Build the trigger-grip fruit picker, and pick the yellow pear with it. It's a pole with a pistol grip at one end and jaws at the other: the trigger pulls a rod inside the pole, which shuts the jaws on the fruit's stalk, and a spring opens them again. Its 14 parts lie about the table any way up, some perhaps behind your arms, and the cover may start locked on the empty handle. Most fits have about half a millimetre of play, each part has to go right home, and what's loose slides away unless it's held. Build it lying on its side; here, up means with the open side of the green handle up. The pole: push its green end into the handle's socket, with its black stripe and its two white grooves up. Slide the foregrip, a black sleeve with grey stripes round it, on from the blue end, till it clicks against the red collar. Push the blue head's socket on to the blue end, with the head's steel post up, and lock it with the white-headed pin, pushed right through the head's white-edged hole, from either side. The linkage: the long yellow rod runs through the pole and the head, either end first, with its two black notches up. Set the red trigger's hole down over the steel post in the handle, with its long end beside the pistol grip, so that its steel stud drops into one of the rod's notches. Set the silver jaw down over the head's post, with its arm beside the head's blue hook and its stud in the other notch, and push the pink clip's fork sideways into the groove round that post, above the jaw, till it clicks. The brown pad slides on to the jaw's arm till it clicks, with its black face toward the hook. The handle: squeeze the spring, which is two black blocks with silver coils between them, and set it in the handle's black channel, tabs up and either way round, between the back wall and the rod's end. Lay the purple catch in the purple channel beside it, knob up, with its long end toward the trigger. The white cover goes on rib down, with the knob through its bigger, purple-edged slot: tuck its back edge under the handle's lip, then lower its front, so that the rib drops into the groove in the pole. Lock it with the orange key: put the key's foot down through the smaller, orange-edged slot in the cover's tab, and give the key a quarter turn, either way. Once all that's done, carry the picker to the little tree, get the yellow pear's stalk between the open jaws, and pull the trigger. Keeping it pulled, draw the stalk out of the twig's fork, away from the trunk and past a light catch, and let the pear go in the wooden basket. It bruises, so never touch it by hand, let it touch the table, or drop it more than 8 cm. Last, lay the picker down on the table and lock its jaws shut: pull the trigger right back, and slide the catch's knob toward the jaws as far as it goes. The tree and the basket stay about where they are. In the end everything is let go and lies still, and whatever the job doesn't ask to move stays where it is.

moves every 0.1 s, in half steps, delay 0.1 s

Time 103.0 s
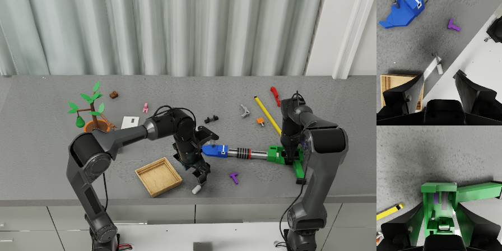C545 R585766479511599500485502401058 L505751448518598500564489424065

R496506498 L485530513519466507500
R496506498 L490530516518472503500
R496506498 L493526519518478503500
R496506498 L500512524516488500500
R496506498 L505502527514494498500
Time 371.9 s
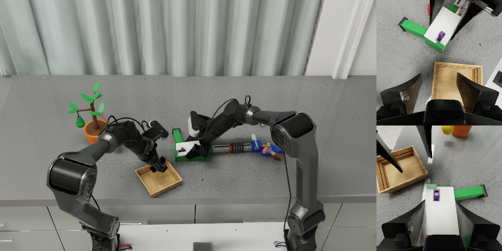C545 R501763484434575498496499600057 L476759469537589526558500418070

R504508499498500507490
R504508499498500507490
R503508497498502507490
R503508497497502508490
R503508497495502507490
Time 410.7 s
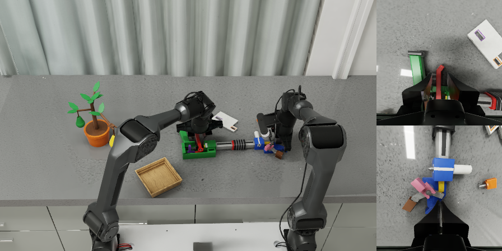C545 R579764494499598518494482598002 L510763502497595531599499513031

L494518500
L494514500
L494508500
L496504501
hold
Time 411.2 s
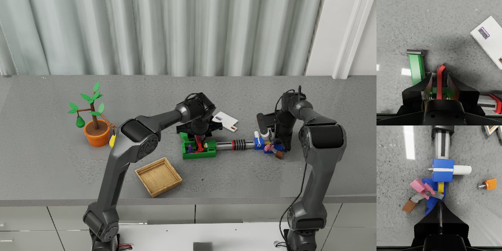C545 R579764494499598518494482598002 L509766501496595530599500514031

hold
hold
R500504500 L500500500500500500469
R498508501499502498500 L500500500500500500469
R498510501 L500500500500500500483
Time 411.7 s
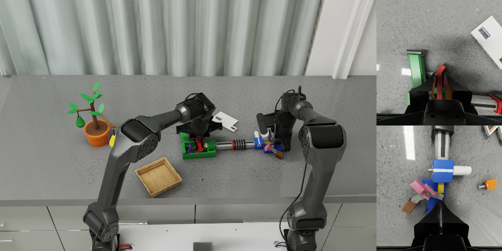C545 R578764494498598518495482598002 L509766501496595530599500514013

R500510500 L500500500500500500491
R500506500 L500500500500500500492
L500500500500500500492
hold
hold
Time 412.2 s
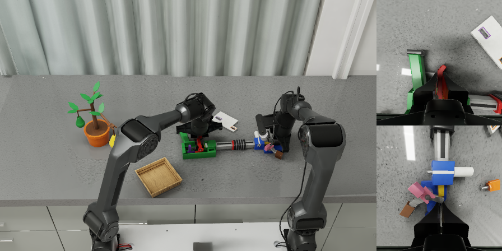C545 R578766494498599517496483598002 L509766501496595530599500514009

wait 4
L500496500
L503492500503502500491
L503488500506502500491
L501484502508500501491
L503484500508502501491
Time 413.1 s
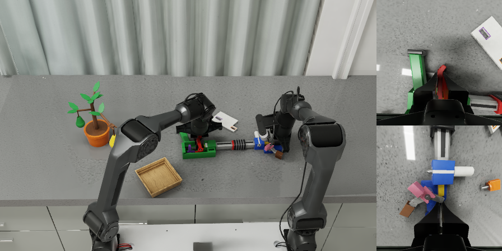C545 R578766494499599517496483598002 L509766501495595530599501514009

L503484500506506500491
L504486499504506499491
L503486500
L503486500
L503486500
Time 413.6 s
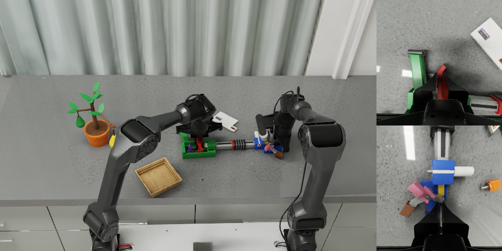C545 R578766494499599517496483598002 L509765502495595532599501514009

L503488500
L503492500
L503496500
hold
hold
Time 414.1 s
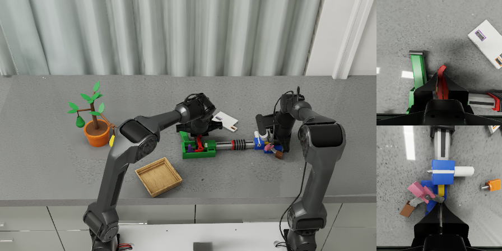C545 R578766494499599517496483598002 L509764502495594533599501512009

L506500500502506499491
L508500501503512500491
L510500502503518500491
L511500504500522500491
L513502502500524500491
L514502501499524498491
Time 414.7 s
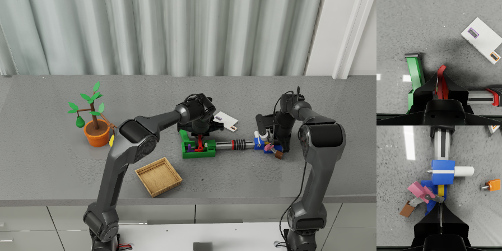C545 R578766494499599517496483598002 L511763502499594535600501501009

L510502499499514498491
L504502499499506498491
hold
hold
hold
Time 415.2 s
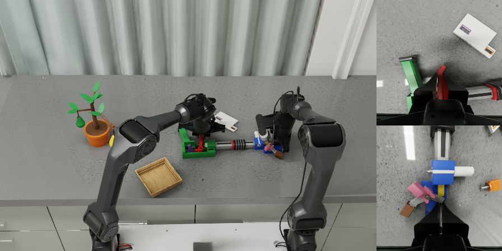C545 R578766494499599517496483598002 L512764502501594535600502492009

hold
hold
hold
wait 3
R497498500 L504500499502502499491
R494498500 L506500498503506500491
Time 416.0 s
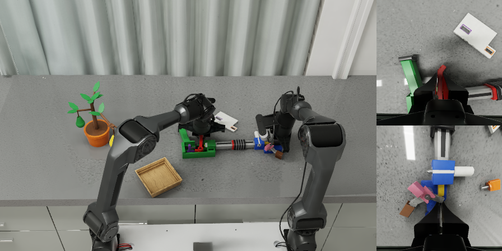C545 R578766494499599517496483598002 L512764502502594534600501492009

R494498500 L507502499503508500491
R494500500 L507502499502508499491
R493498498 L507500499500506500491
R492498499 L507500499500506500491
R492498499 L507498499
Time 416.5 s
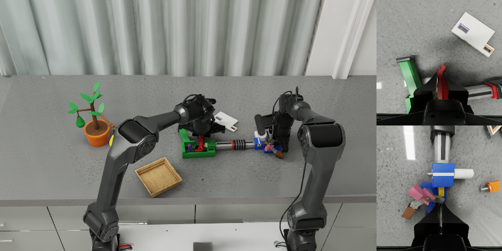C545 R577766494499599517496483598002 L513764502503594535599500489009

R489498499 L507498499
R492498499 L506498500
R492498499 L506498500
R493498501 L506498500
R493498501 L506498500
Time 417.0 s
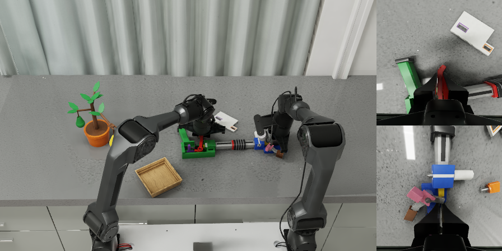C545 R577766494500599517496483598002 L513764502504594535599501487009

R494498500 L506498500
R494500500 L506500500
L506500500
L506500500
L504500499
